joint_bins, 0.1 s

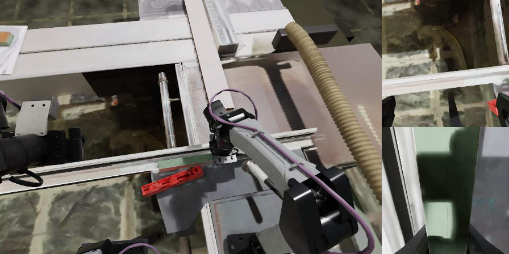R joints 20 101 70 -62 0 104, 280 -129 48, -5 -1 -100, -99 -10 5, 26. L joints 13 73 91 -79 6 11, 271 277 278, 49 1 -87, 1 -100 0, 90. Camera 94 5 708, 42 -6 -90, -7 -100 3

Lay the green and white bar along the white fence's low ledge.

128 128 127 130 128 128 42 128 128 128 128 128 128 255
